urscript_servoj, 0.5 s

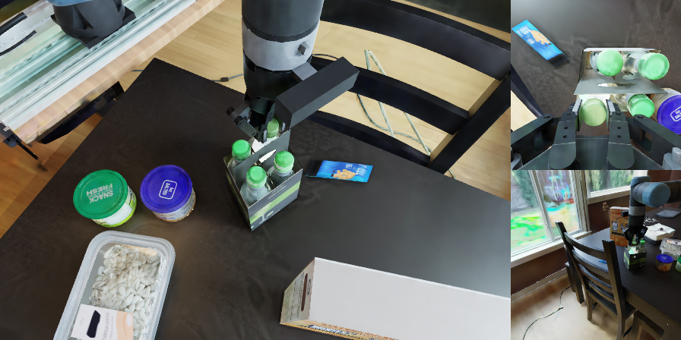R joints -197 -76 107 -120 -90 -5, 556 -34 165, 0 0 -100, -21 -98 0, 26. Camera 712 -258 576, -27 34 -90, 76 65 1
servoj([-3.4458, -1.3268, 1.8594, -2.1029, -1.5706, -0.0907])
rq_move(176)

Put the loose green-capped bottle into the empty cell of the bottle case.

servoj([-3.4462, -1.3296, 1.8573, -2.0974, -1.5707, -0.0823])
rq_move(119)
